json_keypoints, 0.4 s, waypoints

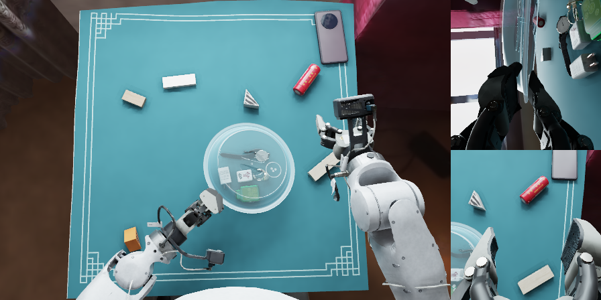R 426 -238 212, 80 13 -58, 15 -99 -2, 75. L 257 28 110, 64 -76 -11, -7 8 -99, 6. Camera 237 11 992, 15 -1 -99, -2 -100 0
{"right": {"points": [329.3, -253.6, 282.2, 418.6, -191.1, 213.0, 432.6, -285.1, 211.5]}, "left": {"points": [179.8, 119.2, 123.2, 256.0, 29.2, 97.4, 257.8, 27.1, 123.3]}}

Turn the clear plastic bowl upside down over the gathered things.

{"right": {"points": [329.1, -253.3, 281.9, 418.4, -190.6, 212.8, 432.4, -285.4, 211.3]}, "left": {"points": [180.3, 117.3, 106.8, 255.5, 27.0, 80.7, 257.3, 25.0, 100.6]}}
